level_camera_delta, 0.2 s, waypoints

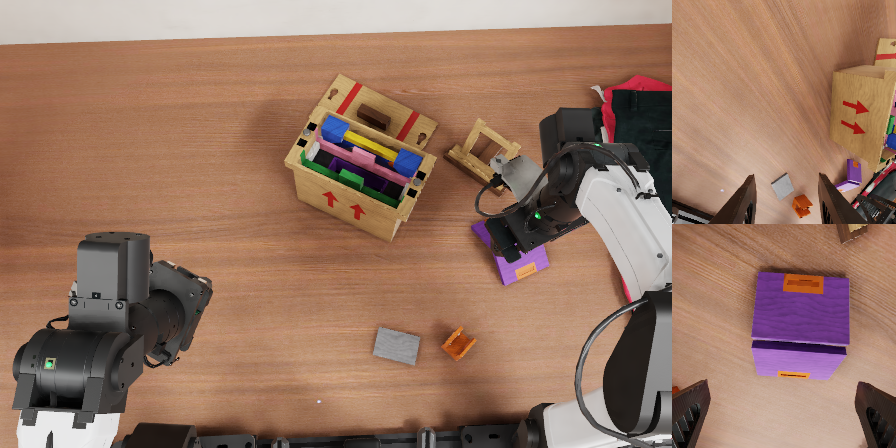R 279 800 287, -4 100 4, 89 2 46, 91. L -172 688 167, 22 87 45, 42 -50 76, 36. Camera 896, 0 93 36, 100 0 0

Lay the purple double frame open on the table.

R514513492498506495501 L500500500500500500501
